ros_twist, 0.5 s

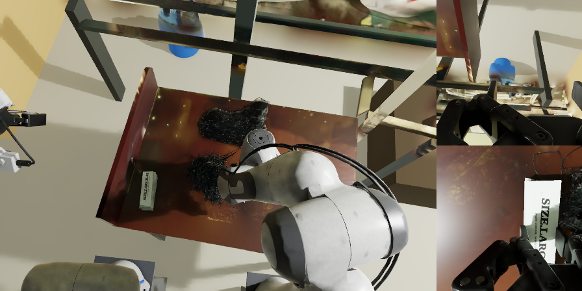R 371 -126 24, -9 1 -100, 29 96 -2, 36. L 374 455 425, 48 -1 -88, 0 100 -1, 88. Camera 62 -39 1163, 36 2 -93, 10 -99 2

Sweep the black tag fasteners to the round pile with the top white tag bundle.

right_twist: {linear: {x: -0.002, y: 0.180, z: 0.132}, angular: {x: 0.00, y: 0.00, z: 0.36}}
right_gripper: {position: 0.000}
left_twist: {linear: {x: 0.000, y: 0.000, z: 0.000}, angular: {x: 0.00, y: 0.00, z: 0.00}}
left_gripper: {position: 0.088}
